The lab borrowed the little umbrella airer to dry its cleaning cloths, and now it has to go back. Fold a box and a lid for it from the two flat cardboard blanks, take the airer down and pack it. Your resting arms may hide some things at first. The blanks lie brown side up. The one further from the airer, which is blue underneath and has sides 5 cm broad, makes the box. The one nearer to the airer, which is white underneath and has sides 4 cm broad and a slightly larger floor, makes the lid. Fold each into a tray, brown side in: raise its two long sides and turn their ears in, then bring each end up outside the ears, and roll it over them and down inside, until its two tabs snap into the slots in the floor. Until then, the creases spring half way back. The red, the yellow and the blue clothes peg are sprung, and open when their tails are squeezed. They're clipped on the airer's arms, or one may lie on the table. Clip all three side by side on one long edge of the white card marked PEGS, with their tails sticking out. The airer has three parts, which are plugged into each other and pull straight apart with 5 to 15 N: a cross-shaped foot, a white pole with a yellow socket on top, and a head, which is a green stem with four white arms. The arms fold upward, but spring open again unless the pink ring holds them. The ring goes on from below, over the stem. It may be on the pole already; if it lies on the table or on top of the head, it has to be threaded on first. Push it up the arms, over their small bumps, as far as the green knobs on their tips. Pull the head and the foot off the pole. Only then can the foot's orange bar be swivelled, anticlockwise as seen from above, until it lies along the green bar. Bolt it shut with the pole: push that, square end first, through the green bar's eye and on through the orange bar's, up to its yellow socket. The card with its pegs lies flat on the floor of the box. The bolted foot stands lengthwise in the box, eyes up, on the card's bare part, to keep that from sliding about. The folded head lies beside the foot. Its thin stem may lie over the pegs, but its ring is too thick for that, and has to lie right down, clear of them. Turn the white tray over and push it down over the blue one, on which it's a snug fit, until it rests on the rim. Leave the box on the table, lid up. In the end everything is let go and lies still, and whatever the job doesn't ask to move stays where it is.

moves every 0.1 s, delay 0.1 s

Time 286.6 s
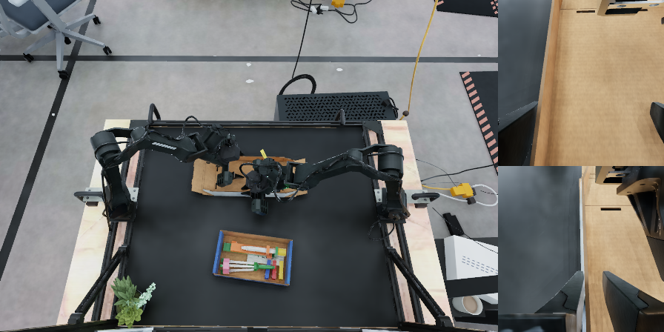C566 R492751336423564502503501600014 L494750359574567498496501400080

L502500502502492501500
L505500504504485501500
R500499501 L506501504505482500500
R499499501 L506500505505482500500
R500501501 L504499504504489500500
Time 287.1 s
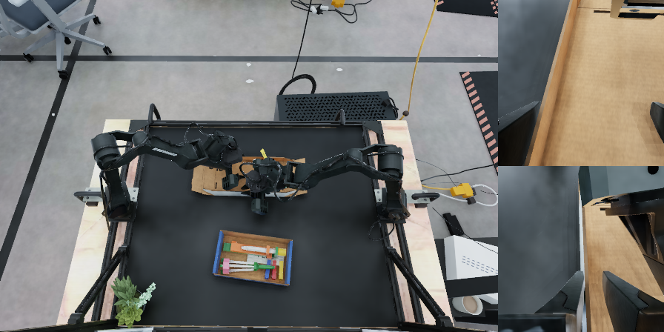C566 R492751336423564502504501600014 L496751360573568512511505401080

L502500502503496500500
L501501501503500500500
hold
L500500501503500501500
L500501501503500501500
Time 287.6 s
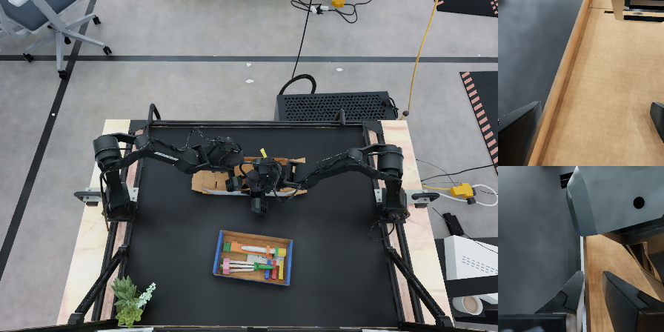C566 R492751337423564503504501600014 L497751360571567522520511403080

L500500501503499500500
L500501502503499500500
L500501502503500501500
L499502502503500501500
L499502501
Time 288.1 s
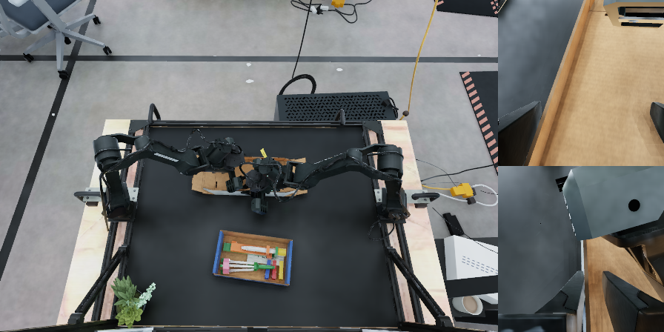C566 R492751337423564503504501600013 L497750360571566525520515403080

L498503501
R504496498 L498504501
R509492497 L499503501
R512490496 L499503502
R512490497 L498503501
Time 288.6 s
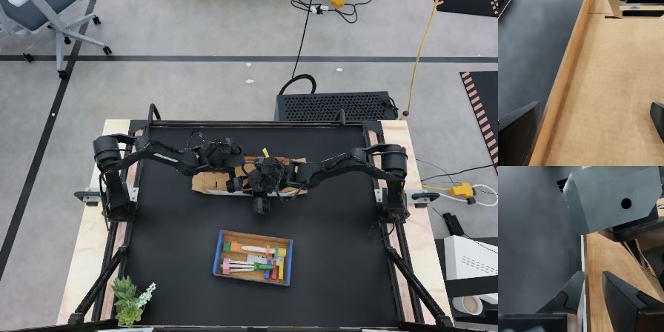C566 R495749337423564503504500600013 L498750360572565525520516403080

R511492497 L498503501
R511492497501499499500 L498504501
R511491498 L498504501
R512491498501498499500 L498503501
R512491497 L498503501
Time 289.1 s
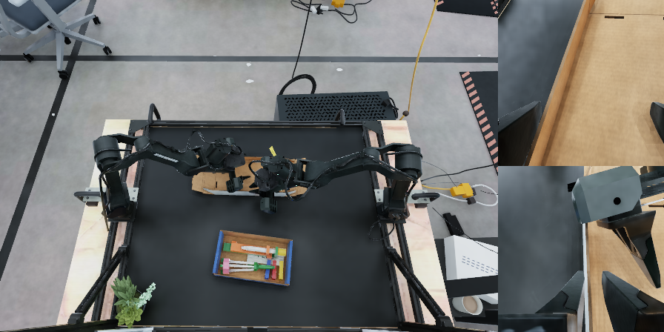C566 R500744336424565503503499600013 L498750360572565525520516403080

R512491497501498499500 L498504501
R511492498 L498504501
R510494498504492496500 L498503502
R510496498507485493500 L498504501
R511497496508482492500 L498503501
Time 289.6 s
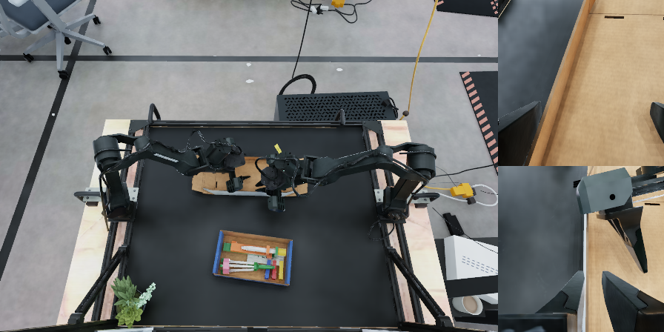C566 R506741335427568500496496600013 L498750360572565525520516403080

R511498497508483492500 L498503502
R511499497508484492495 L499503501
R512498497508484492495 L498503501
R512499497508483492500 L498503502
R512499497507483492500 L498504502
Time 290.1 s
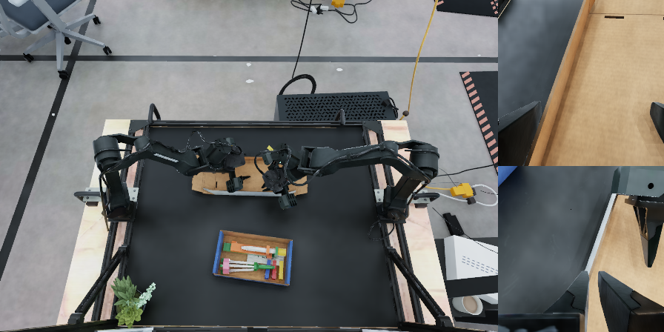C566 R511740334439578489465486593007 L498750360572565525520516403080

R512499497508483492500 L498504501
R513500497508483491500 L498503501
R512499497508483492500 L498503501
R512499498508484492500 L498504502
R512500498508484492493 L498504501
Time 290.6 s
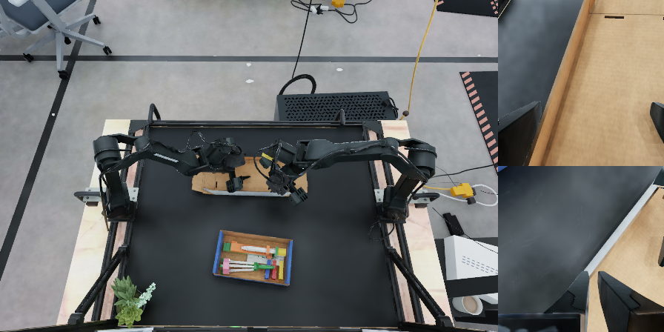C566 R517739333455588483438482576007 L498750360572565525520516403080

R512501497508483492493 L498503501
R513502496508483492500 L498503501
R514503496508483492500 L498504502
R514504496508484492500 L498504502
R514504495507484492500 L498503501
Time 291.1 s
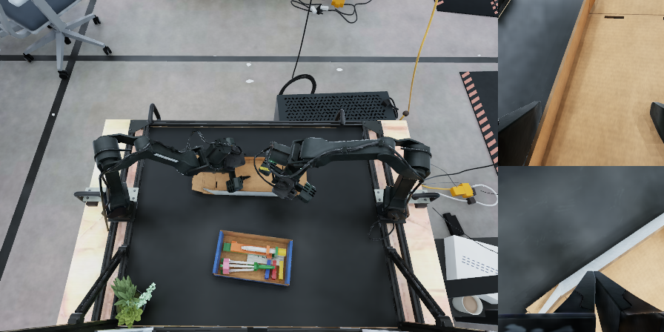C566 R524740332472595485416484553000 L498750360572565525520516403080

R509502496505490495500 L498503501
R509502496505490495500 L498504502
R511504496506487493500 L498504502
R508503497504490495500 L498503501
R509503497505489495500 L498503501
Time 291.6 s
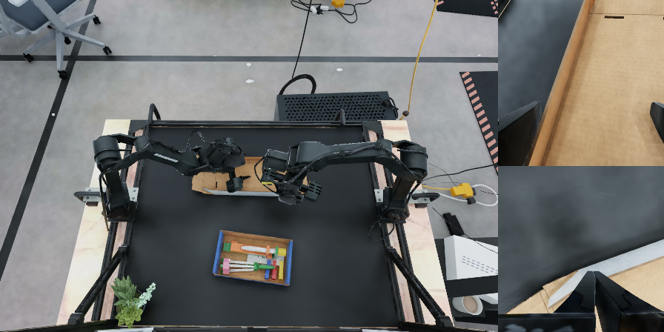C566 R529741330486598489406490532000 L498750360572565525520516403080

R511504496506487494500 L498504501
R509503496505490495500 L498504502
R508503497505490495500 L499503501
R510505497506487494500 L498503501
R509509498505489495500 L498503502
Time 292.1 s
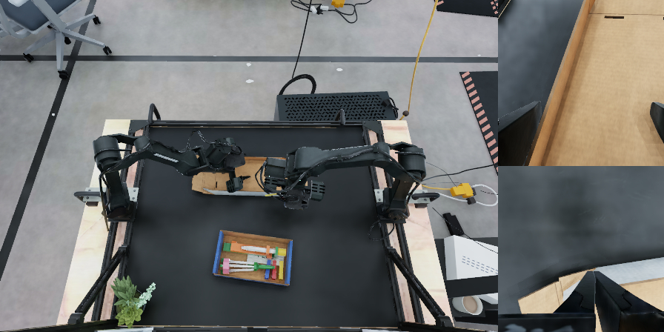C566 R533743329496600496401496514000 L498750360572565525520516403080

R506513499503494497500 L498504502
R503515500501498499500 L498504501
R502511499 L498503501
R501506505 L498504501
R501504511 L498504502
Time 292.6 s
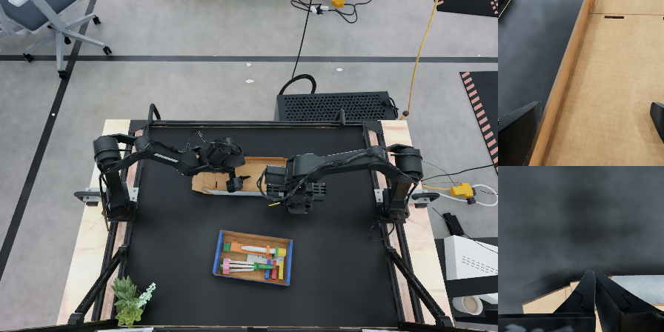C566 R536748329500600499400500505000 L498750360572565525520516403080

R501504514 L498503501
R501504512 L498503501
R497502510 L498504502
R493500511 L498504502
R491499511501499500500 L498503501
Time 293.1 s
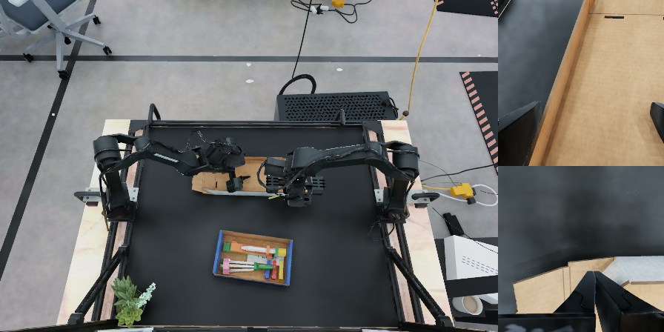C566 R536750335500600499400500505000 L498750360572565525520516403080

R491499511 L498503501
R492499507 L498504502
R498495507 L498504502
R503490507 L498503501
R505488508 L498503501
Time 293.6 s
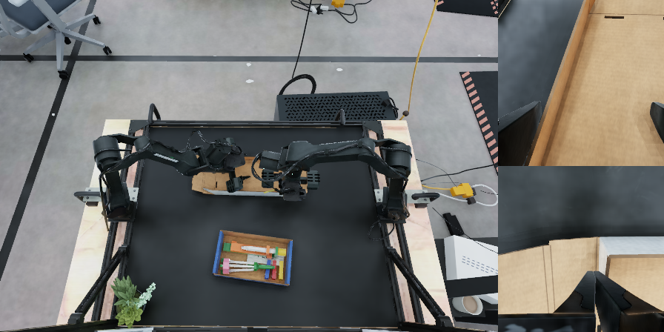C566 R533749340500600499400500504000 L498750360572565525520516403080

R505487508 L498504502
R504487507 L498504502
R504488507 L498503501
R503493509 L498503501
R501497513 L498504502
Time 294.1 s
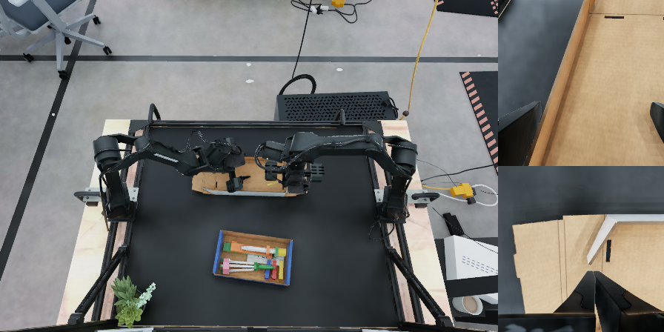C566 R535744344501600499400501504000 L498750360572565525520516403080

R501499515 L498504502
R501500514 L498503501
R501500514 L498503501
R501500514 L498504502
R501500514 L498504501
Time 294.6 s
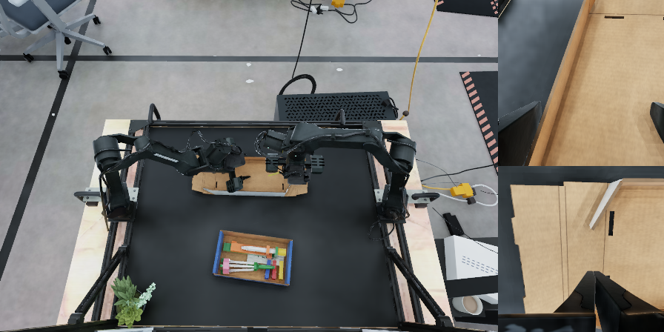C566 R536743351500600499400500504000 L498750360572565525520516403080

R501499514 L498503501
R501499514 L498503501
R501500514 L498504502
R501500514 L498504502
R501500514 L498503501
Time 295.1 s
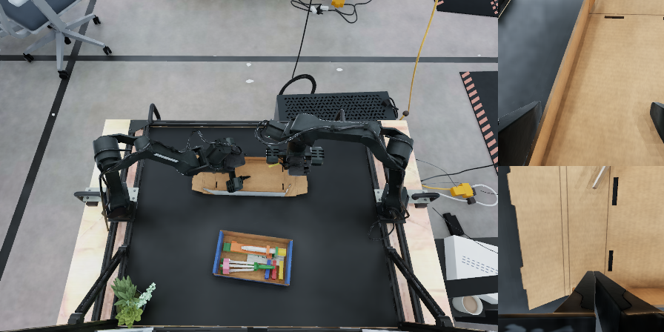C566 R536743359500600499400500504000 L498750360572565525520516403080

R501500514 L498503501
R501500514 L498504502
R501500514 L498504502
R501500513 L498503501
R501504511 L498503501
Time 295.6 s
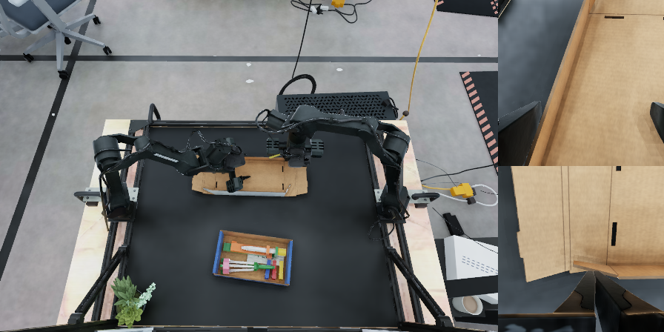C566 R537744366500600499400500504000 L498750360572565525520516403080

R500509509 L498504501
R500511509 L498504502
R501512508 L499503502
R500508498 L498503501
R500507489 L498503501
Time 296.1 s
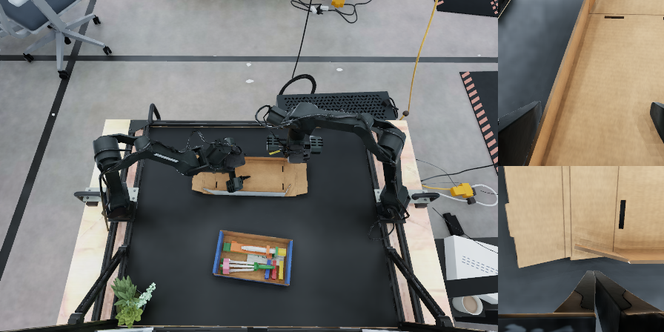C566 R538748371500600499400500504000 L498750360572565525520516403080

R500505485 L498504501
R500504486 L498504501
R496502487 L498503502
R492500487 L498503502
R489499488 L498503501
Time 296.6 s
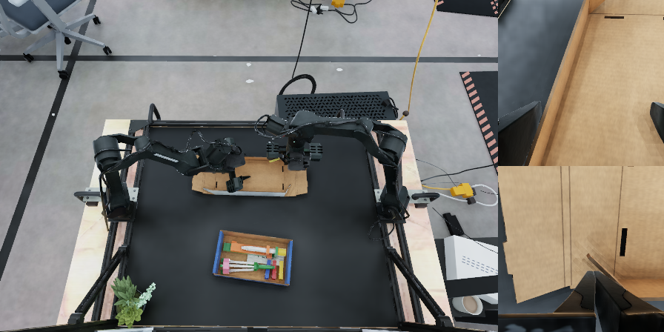C566 R537750365500600499400500504000 L498750360572565525520516403080

R490500488 L498503501
R492500490 L498504502
R499494494 L498503502
R506490497500500502500 L498503501
R509488497500500503500 L498504501
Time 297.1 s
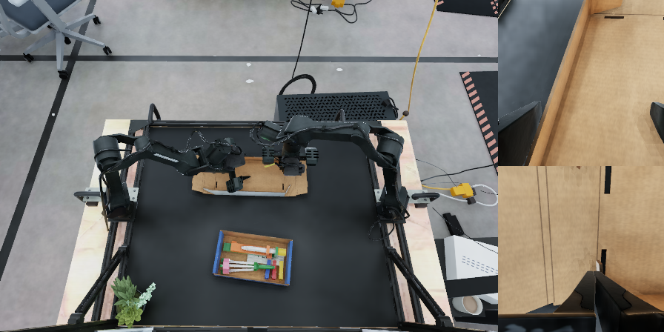C566 R534749361500600499400500504000 L498750360572565525520516403080

R510489496500500503500 L498504502
R508488497 L498504502
R508488498500500503500 L498504501
R510493496500500504500 L498503501
R511498492500500506500 L498504502
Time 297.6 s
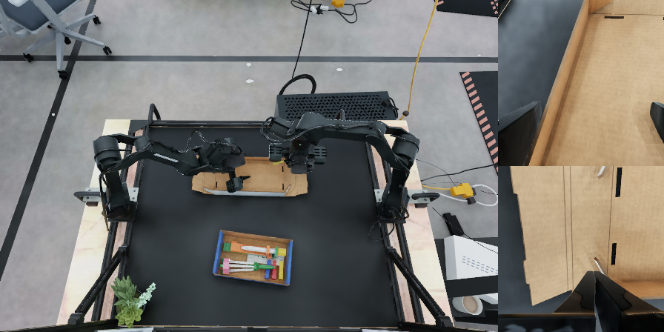C566 R538744360495600499400496504000 L498750360572565525520516403080

R512500491500499507500 L498504502
R512500491500499508500 L498503501
R512500492500500507500 L498503501
R510500492500500506500 L498504502
R511500492500500506500 L498504502
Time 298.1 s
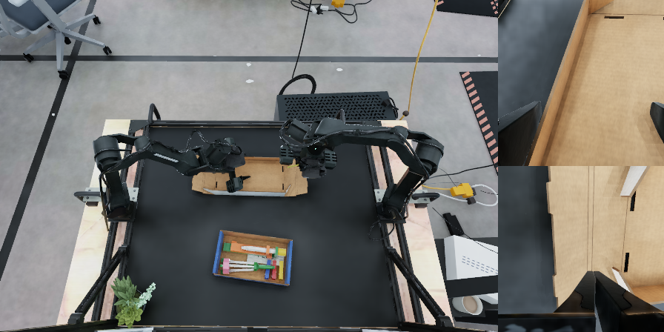C566 R544743356484599500401484504000 L498750360572565525520516403080

R511499492500500507500 L498503502
R512499491500499508500 L498503501
R512499491500499507500 L498503502
R512500492500499507500 L498504502
R511500492500500506500 L498503501
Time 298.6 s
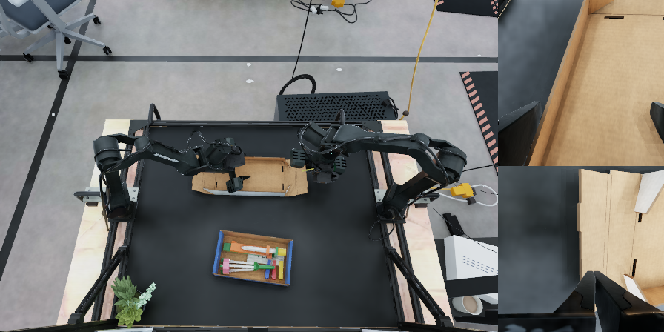C566 R550743352472596500404472504000 L498750360572565525520516403080

R508504494500500506500 L498503502
R504508495500500506500 L498504502
R503510497500500506500 L498503501
R503509497500499505500 L498503501
R503508497500499504500 L498504502
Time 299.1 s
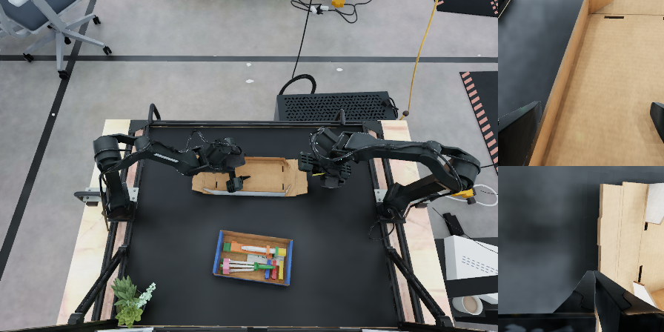C566 R553746350462593500408462504000 L498750360572565525520516403080

R502506497500500504500 L498504502
R500505498 L498503501
R499505499500500502500 L498503501
R499506499 L498504502
R499506499500499502500 L498504502
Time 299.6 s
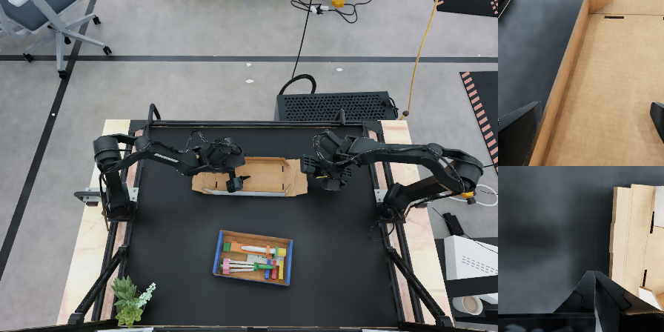C566 R554749349458591501409458504000 L498750360572565525520516403080

R499506499 L498503502
R500505499 L498503502
R500505500500500501500 L498503501
R499505499 L498503502
R499505499500500502500 L498504502
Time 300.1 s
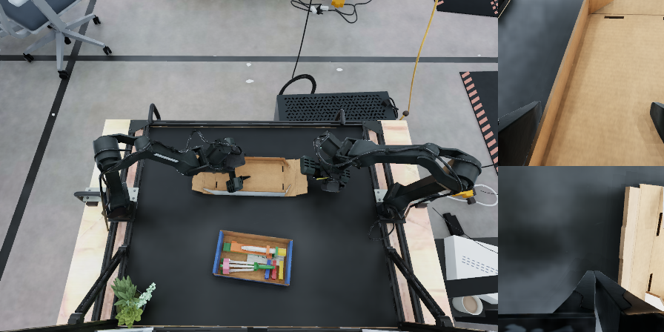C566 R554752349456590501410456504000 L498750360572565525520516403080

R499505499 L498503502
R500506499 L498503501
R500505499500500501500 L498503502
R500505499 L498504502
R499504499 L498503502
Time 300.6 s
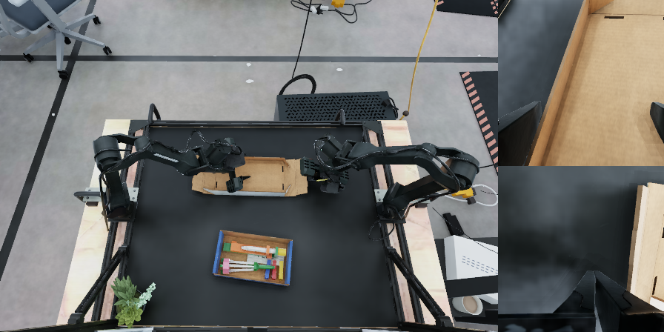C566 R553754349454589501411454503000 L498750360572565525520516403080

L498503501
L498503502
L498504502
L498503502
L498503501
L498503501
L498504502
L498504502
L498503502
L498503501
L498503501
L498504502
L498504502
L498503501
R495498502500499502500 L498503501
R490495504500498503500 L498504502
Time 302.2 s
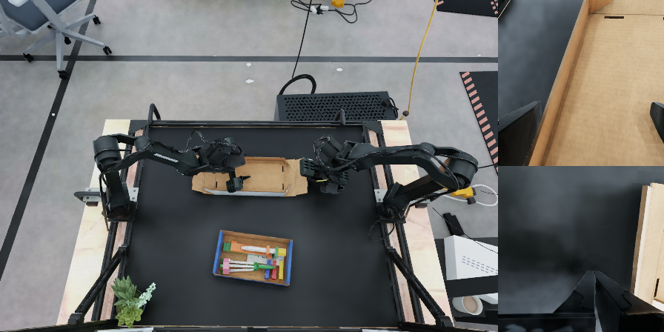C566 R553755349453588501412453503000 L498750360572565525520516403080

R487494505500498503500 L498504502
R487494505 L498503501
R490496504500499501500 L498503501
R489498502500499501514 L498504502
R487500500500500501506 L498504502
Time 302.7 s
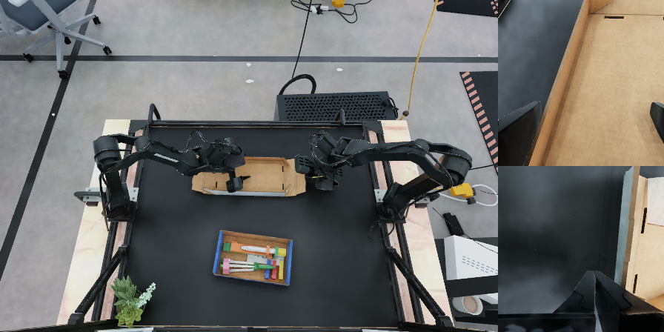C566 R548753351450587500413450502000 L498750360572565525520516403080

R485500500 L498503501
R485500500 L498503501
R491497500500500500517 L498504502
R496494500500500500517 L498504502
R498493501500500499527 L498503502
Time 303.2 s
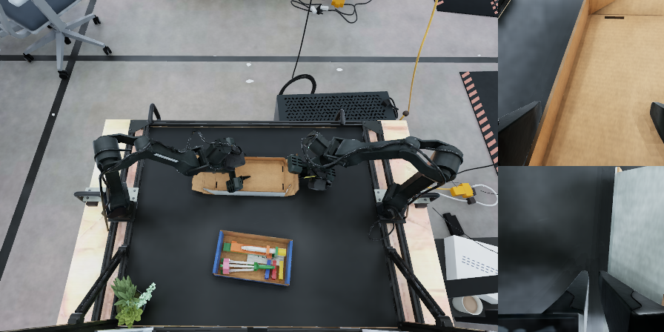C566 R542752351450587500413450502013 L498750360572565525520516403080

R496493501500500500518 L498503501
R493492500500500500510 L498503501
R490491501 L498504501
R488489500 L498504502
R492493500 L498504501
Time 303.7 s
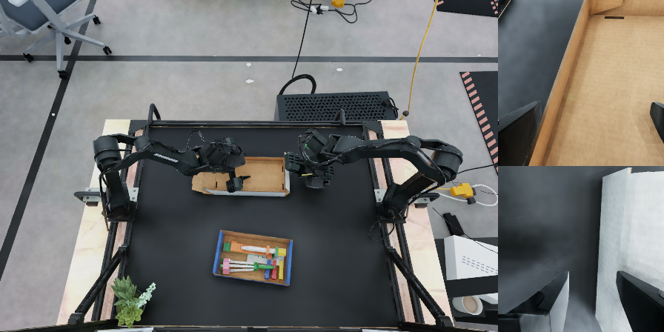C566 R539749352450587500413450501034 L498750360572565525520516403080

R491495500 L498503501
R488497500 L498504501
R486496501 L498504502
R490497500 L498504502
R490499500500500494494 L498503501
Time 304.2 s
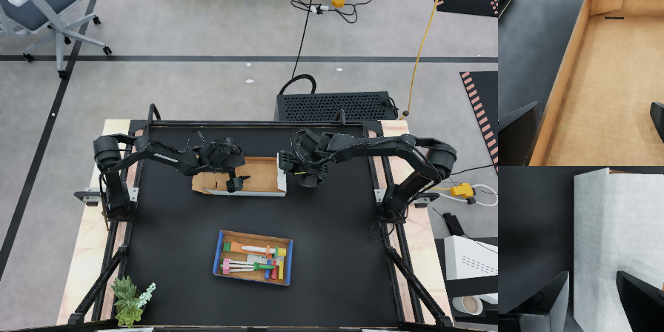C566 R533746352450587500413450501034 L498750360572565525520516403080

R488500500500500489494 L498503501
R491499500500500492500 L498504501
R498501500500500497500 L498504502
L498503501
L498498503
